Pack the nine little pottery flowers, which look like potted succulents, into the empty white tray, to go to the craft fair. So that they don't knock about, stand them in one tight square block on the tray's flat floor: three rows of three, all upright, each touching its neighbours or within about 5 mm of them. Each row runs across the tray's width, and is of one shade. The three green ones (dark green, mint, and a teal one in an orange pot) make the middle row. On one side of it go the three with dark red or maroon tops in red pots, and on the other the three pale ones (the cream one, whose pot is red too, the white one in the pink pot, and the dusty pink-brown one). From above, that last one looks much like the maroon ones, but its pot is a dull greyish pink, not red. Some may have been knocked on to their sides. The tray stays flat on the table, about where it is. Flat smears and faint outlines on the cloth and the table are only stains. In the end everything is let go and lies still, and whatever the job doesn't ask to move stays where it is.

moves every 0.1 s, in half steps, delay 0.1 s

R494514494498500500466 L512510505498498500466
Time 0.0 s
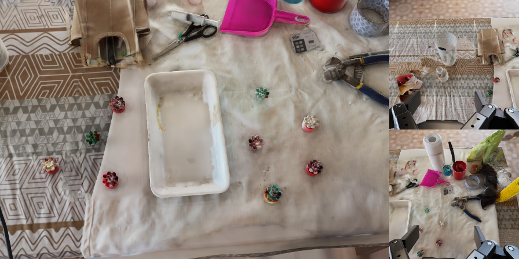C567 R584616344497588547600500506089e578570193 L404615328495587549600502508088e436572179

R489528487494500500466 L525518511496498500466
R479554479488500499468 L547536521492494500468
R474572471484500499478 L567548530490492497479
R474572471484500499487 L570548532492492496489
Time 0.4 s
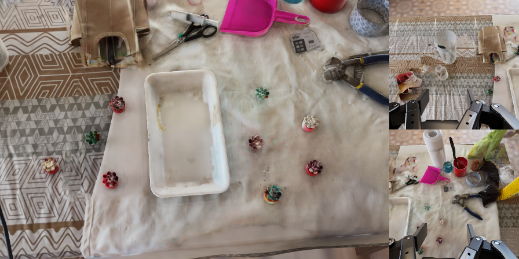C567 R582621342497590544600500507063e578570193 L407617329493588547600503509060e437570180

R472576468484500499500 L574554536492492496500
R472578468482500499500 L576556536492492494500
R470584466480500501500 L580560536490492493500
R475562477484502501500 L563544529492494494500
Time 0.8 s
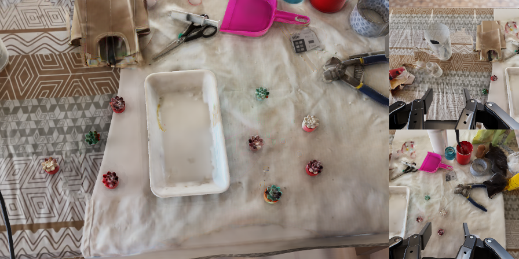C567 R579633338498593536600499508055e578569193 L416625333492590542599503513054e437565186

R475564477484502501500 L563548529492492494500
R475568479482502501500 L564550531492490494500
R471582474480500501500 L574554534490490493500
R477562483486502501500 L563540529492492494500
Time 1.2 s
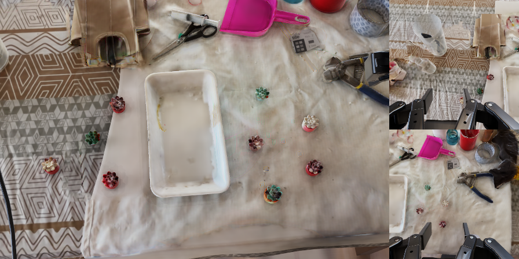C567 R576643334498596528600499509055e579566196 L424634336491593537599503517054e437559193

R477566487486502499500 L564542531490492493500
R477570487484502499500 L568546534490490491500
R475584485480502499500 L576556536488490491500
R480566491486502501500 L562544531490492493500
